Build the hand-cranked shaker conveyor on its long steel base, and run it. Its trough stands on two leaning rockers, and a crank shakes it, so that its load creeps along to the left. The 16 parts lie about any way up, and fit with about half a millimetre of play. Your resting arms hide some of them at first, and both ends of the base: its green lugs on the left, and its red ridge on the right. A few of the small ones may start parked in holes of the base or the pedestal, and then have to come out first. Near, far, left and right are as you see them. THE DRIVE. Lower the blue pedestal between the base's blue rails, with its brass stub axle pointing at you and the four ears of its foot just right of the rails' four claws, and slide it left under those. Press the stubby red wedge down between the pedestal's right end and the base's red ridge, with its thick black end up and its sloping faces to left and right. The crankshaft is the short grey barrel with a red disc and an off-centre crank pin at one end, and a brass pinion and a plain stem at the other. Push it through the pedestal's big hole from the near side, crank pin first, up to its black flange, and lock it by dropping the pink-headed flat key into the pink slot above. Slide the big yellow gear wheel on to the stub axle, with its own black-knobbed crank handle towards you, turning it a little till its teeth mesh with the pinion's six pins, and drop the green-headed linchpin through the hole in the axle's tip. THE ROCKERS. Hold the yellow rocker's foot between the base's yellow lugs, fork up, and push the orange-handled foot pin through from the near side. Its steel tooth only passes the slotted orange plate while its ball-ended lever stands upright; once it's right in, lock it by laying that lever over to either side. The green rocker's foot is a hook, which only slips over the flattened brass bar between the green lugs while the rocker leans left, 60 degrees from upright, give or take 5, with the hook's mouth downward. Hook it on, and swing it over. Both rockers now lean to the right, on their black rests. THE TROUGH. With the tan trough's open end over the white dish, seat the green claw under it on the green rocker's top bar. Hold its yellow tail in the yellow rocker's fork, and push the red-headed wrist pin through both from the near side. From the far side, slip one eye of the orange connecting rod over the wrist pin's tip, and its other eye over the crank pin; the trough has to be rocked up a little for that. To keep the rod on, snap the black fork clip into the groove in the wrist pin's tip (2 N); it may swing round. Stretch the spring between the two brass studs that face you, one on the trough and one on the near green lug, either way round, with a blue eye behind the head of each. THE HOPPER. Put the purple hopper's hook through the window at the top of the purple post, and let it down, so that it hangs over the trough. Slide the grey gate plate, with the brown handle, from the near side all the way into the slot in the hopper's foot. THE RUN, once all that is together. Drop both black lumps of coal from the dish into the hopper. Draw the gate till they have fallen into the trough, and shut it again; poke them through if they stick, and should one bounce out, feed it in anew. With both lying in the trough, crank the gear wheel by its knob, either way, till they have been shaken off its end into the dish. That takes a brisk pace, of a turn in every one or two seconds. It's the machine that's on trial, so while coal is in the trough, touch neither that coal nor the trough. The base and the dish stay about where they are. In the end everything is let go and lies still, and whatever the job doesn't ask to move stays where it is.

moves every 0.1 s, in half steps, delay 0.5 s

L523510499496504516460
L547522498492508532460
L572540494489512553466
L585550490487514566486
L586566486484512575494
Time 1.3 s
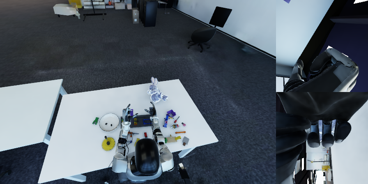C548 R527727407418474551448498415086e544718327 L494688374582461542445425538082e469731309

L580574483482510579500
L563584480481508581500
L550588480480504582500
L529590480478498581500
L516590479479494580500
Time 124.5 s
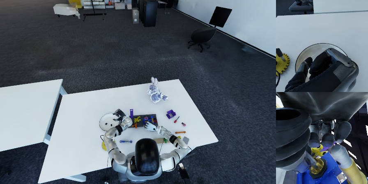C548 R523741369469566568593534509010e579713311 L452722378409540488488502599043e455699327

R500500500500500500516
R500500500500500500516
R500500500500500500510
hold
hold
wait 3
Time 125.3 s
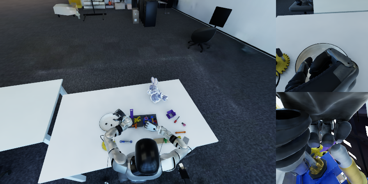C548 R523741369469566569593535509017e580712311 L452722378409540488488502599043e455699327

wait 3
R506490489
R509480480
R513468468
R511460463
R505440466497506519514
R495420472491510536514
R506402489485524549508
R521392503480536553500
R549402523474554552500
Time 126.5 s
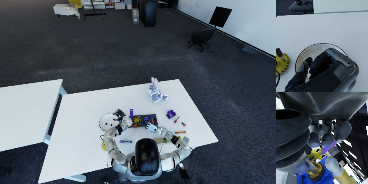C548 R525737365470566568594533509017e583709308 L452722378409540488488502599043e455699327

R568414535470564550500
R591436546465572542500
R605452549464574537500
R619474545460574535500
R626486540460574535500
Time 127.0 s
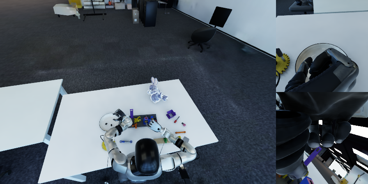C548 R529718363464564568578560484029e587703301 L452722378409540488488502599043e455699327

R632496530458574539500
R638500523460574540500
R639508513463572546500
R639514506466572550500
R636522497472570555500
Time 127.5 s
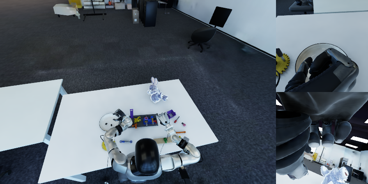C548 R551709373481575563537565433029e589698298 L452722378409540488488502599043e455699327

R633530491474568559500
R630550483481568560500
R630562480483568559500
R621586475485564551500
R612598471486562542500
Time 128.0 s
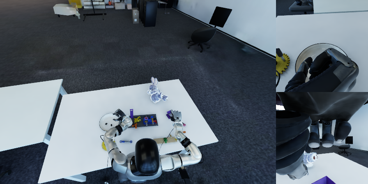C548 R579712376482586548475543414029e590698297 L452722378409540488488502599043e455699327

R587596470487550527500
R569586470487540516500
R548568476490526506500
R536558481490520501500
R522532489493510496500
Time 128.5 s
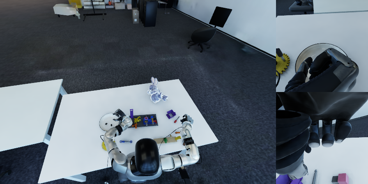C548 R604729372468581549425510435029e589703298 L452722378409540488488502599043e455699327

R516512493495504493500
R512500495498500492500
R508498498499500493500
R508498498498500495500
R508498498498500495500
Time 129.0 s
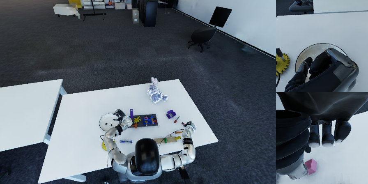C548 R613744367470582549412497452029e586709300 L452722378409540488488502599043e455699327

R506500497
hold
hold
hold
R499504502
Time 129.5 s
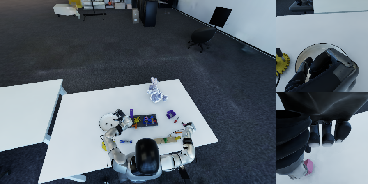C548 R614744367472583549412498453029e586710300 L452722378409540488488502599043e455699327

R498510504498500499500
R496514507
R495518509496498498500
R494512506
R494512506
R492514510
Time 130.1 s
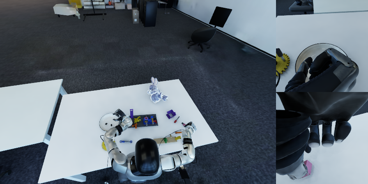C548 R614744367473583548412499453029e586710301 L452722378409540488488502599043e455699327

R491516511
R494512506
R494510506
R494512511
R493512508
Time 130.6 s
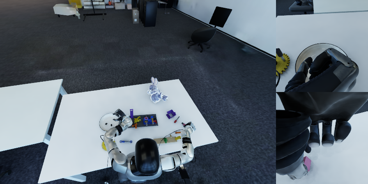C548 R613747369473584547412499452029e585711302 L452722378409540488488502599043e455699327

R494508506
R495504504
R495504504
R495502504
R495500504
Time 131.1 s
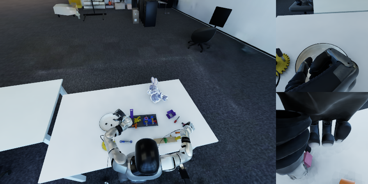C548 R613749370474584547412499452029e584712304 L452722378409540488488502599043e455699327

R496500503
hold
hold
R497500501502500501493
R497500501502500501493
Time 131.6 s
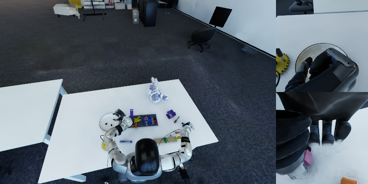C548 R613750370474584547412499452029e583712304 L452722378409540488488502599043e455699327

hold
R501502498
R501504498499502502476
R501504498499502502476
R501502498499502502485
R501502498500500500485
R501502498500500500485
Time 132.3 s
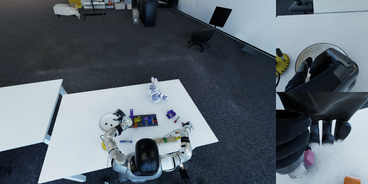C548 R612749370474584547412500452026e583712304 L452722378409540488488502599043e455699327

R501488498
R499476497
R498456499
R501438503
R501452503
R501474503
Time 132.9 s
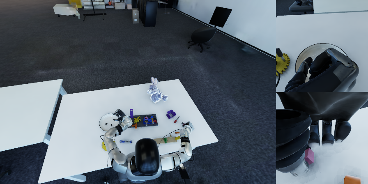C548 R613749370474584548412500452019e584712304 L452722378409540488488502599043e455699327

R499490502
R501490503
R504490502
R504490502
R501492503
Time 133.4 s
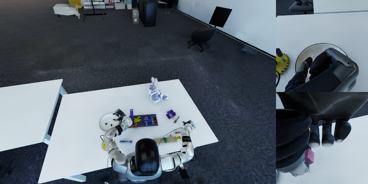C548 R612742370473584547412499452019e585709304 L452722378409540488488502599043e455699327

R501494503
R501496503
hold
hold
hold
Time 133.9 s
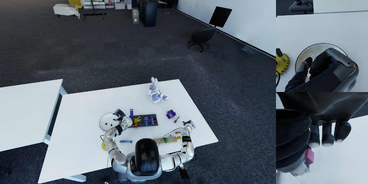C548 R612741370473584547412499452019e585709304 L452722378409540488488502599043e455699327

hold
R495482518505488487490
R486466538511478472490
R465440563518462455490
R448426578523450446490
R423418581526442441490
R413416580528440438490
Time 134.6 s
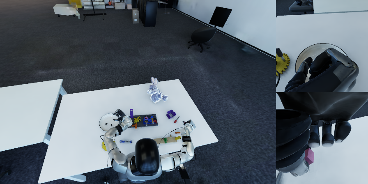C548 R612740371473584548413500451019e585708304 L452722378409540488488502599043e455699327

R395418570528438438490
R386420563527436439490
R369432547524434440490
R362438538526434441490
R355450523523434442490
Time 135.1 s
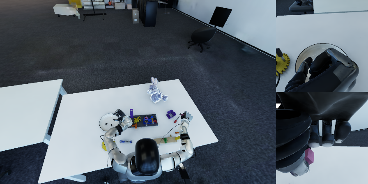C548 R601724387487582556442540429019e584706308 L452722378409540488488502599043e455699327

R354458513523434442490
R351474498519432440490
R353484490519432440490
R356504475515434440490
R363516468514434441490
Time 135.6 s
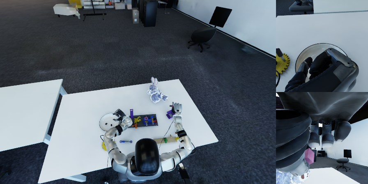C548 R575707397492573567503568427019e583703312 L452722378409540488488502599043e455699327

R374532456511434440490
R382544449510434437490
R400560445507438438490
R415568444504442438490
R438566450502450446490
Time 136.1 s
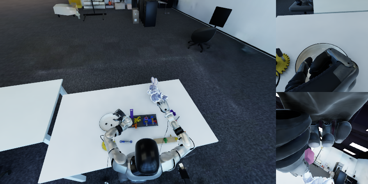C548 R545704395490568573564560453019e581699316 L452722378409540488488502599043e455699327

R453562456500458454490
R468552466499468465490
R474542472498474474490
R482522483499484486490
R487508491500492496490
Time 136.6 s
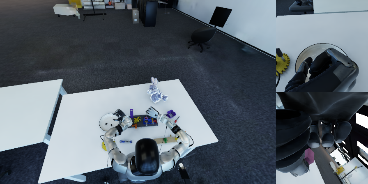C548 R526715384490569572597523492019e579697319 L452722378409540488488502599043e455699327

R487498495
R488494498
R490494501
R490496501
R493496501
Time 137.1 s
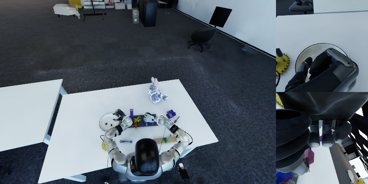C548 R524724379493572570600503507019e577696320 L452722378409540488488502599043e455699327

R495496502
R497496501
hold
hold
hold
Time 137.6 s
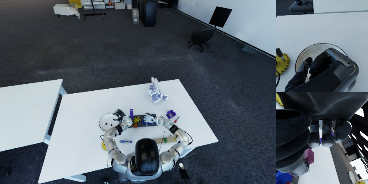C548 R523723378492571570600504508019e577696321 L452722378409540488488502599043e455699327

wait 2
R500506500497498501490
R499512502
R499512502496496500490
R500512500
R502510496
R502506496
R501506498
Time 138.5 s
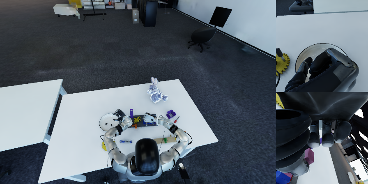C548 R522723379490571570599505509019e577696321 L452722378409540488488502599043e455699327

R501506498
R501504498
hold
hold
hold
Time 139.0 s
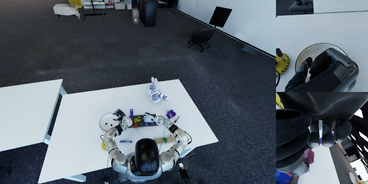C548 R522724379489572568599506510019e576696321 L452722378409540488488502599043e455699327

hold
R502504501
R502506501
R502510501
R500514500
R500510500
R498508499
R498508499
R501508498
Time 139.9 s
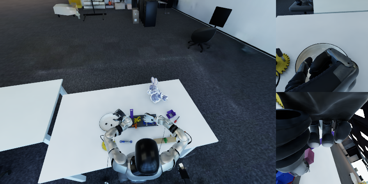C548 R522725379490572568599504510019e576697321 L452722378409540488488502599043e455699327

R501506498
R501506498
R500504500
hold
hold
R501504498
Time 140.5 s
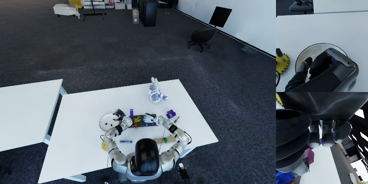C548 R522726379490572569599505510019e576697321 L452722378409540488488502599043e455699327

R501508498
R501512498
R500514500
R500516500498502499490
R500516500
R500516500496502498490
R500516500
R500510500
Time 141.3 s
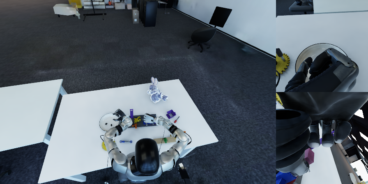C548 R522728379489572568599505510019e576698321 L452722378409540488488502599043e455699327

R500506500
R501504498
R501504498
R501504498
R501504498
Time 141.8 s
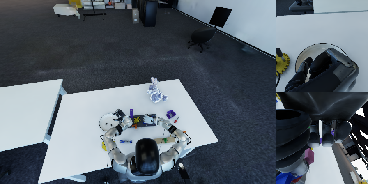C548 R522730379490573568600505509019e576699322 L452722378409540488488502599043e455699327

R501504498
R501504498
R501504498
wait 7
R500502500498498499514
R500502500498500499514
R500502500498500499511
R499496502
R499496502
R499496502
R499496502
R499496502
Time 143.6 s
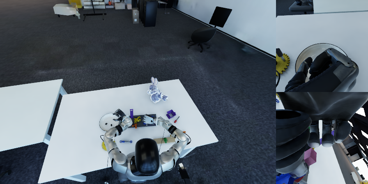C548 R522731378490574567599504510024e576699322 L452722378409540488488502599043e455699327

R499496502
R501496503
R501496503
R499496502
R499496502
R501496503
R499496502
R499482502
R499468502
R501450503
R497432505504500505500
R483422502505514519525
R471424495504528530525
R480432487497544542514
R497436485493556546500
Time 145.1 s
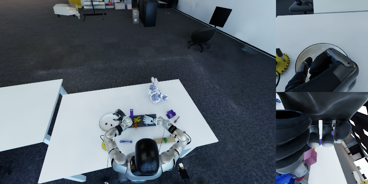C548 R523730378493576565600501509024e576698321 L452722378409540488488502599043e455699327

R534448480487566545500
R556458474482570545500
R583478466476574539500
R592490457473574536500
R601506446470574529500
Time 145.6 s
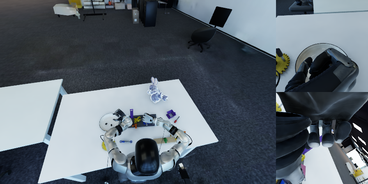C548 R522722375497578563598515486047e579698317 L452722378409540488488502599043e455699327

R603516438469572527500
R600526427470568522500
R595530422470566518500
R583532420473560512500
R576534421476556510500
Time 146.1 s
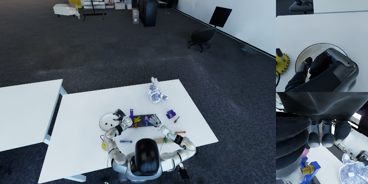C548 R542725363509592538566523429047e587696303 L452722378409540488488502599043e455699327

R562534434483548506500
R554536448484538505500
R524518472494522503500
R509502489500510500500
R496492498505504498500e489476517
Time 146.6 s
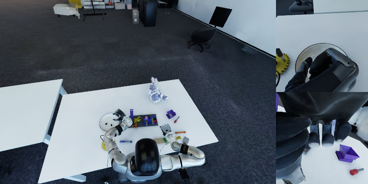C548 R561735346511599509530505405047e590687292 L452722378409540488488502599043e455699327

R499502493505506498500e494488515
R497502501510506499500
R493488517517504502500
R497488514513500498500
R495488513509500496500
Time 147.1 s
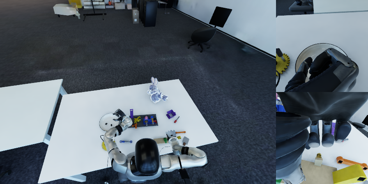C548 R569742337511599495512494401047e589680290 L452722378409540488488502599043e455699327

R495490509506500497500e502502496
R496490507e504506489
R497484514509500500500
R495486513507498499500
R496492507
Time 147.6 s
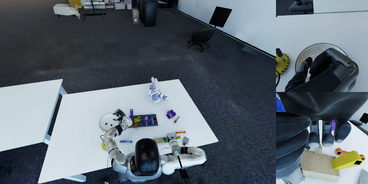C548 R569744335511599496509495401047e588680292 L452722378409540488488502599043e455699327

hold
hold
hold
R496500498
R497500496
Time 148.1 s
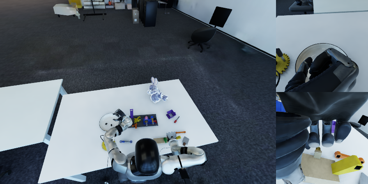C548 R569742336512599498509497400047e588681292 L452722378409540488488502599043e455699327

R497500496
R495500497
R493502496
R493502496
R496502495
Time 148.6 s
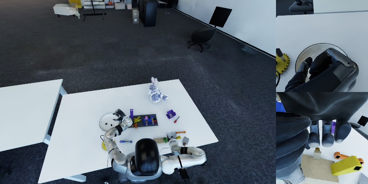C548 R569742337512599499508498400047e589681292 L452722378409540488488502599043e455699327

R496502495
R495502497
R495500497
R494500499
R495500497
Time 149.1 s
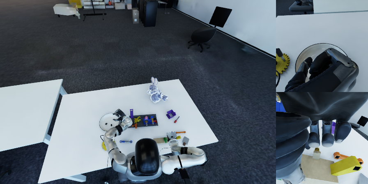C548 R569742337512599500508499400047e589681291 L452722378409540488488502599043e455699327

R494500499
R495500497
R495500497
R495506497
R494512499
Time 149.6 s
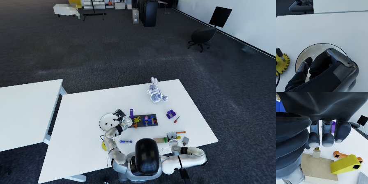C548 R569742337512599499508498400047e589681292 L452722378409540488488502599043e455699327

R496516500
R500514504501500503500
R507508508
R513510509
R522514510503506495500
R526518510502508492500
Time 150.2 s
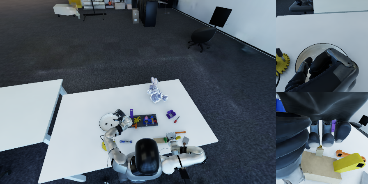C548 R567744335510599498511497401047e588680294 L452722378409540488488502599043e455699327

R532510516505508491500
R539508524506510489500e501508503
R543510526509512489500
R545510530509510487500
R500500500500500500500
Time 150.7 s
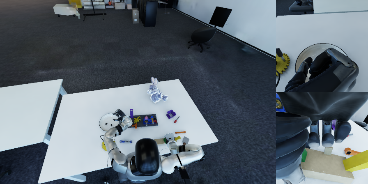C548 R564747333506600497514496401047e587681297 L452722378409540488488502599043e455699327

R500500500500500500500
hold
R504502500
R504500500
R504500500
